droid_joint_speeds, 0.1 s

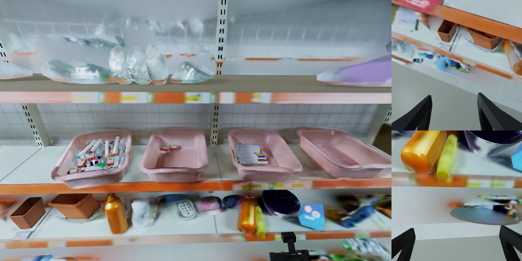R joints 5 -8 1 97 0 -40 -1, 600 -278 -201, 79 -8 -61, 1 -99 14, 90. L joints 33 114 -55 -108 122 19 -23, 471 699 149, 63 30 -72, 43 -90 -1, 48. Torso joints -43. Base. Head 0 27. Camera 148 60 554, 89 2 -46, 3 -100 2

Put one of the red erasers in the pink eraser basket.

[0.00, 0.00, 0.00, 0.00, 0.00, 0.00, 0.00, 0.01, 0.00, 0.00, 0.00, 0.00, 0.00, 0.00, 0.00, 0.47, 0.000, 0.027, -0.042, -0.05, 0.00, 0.00]
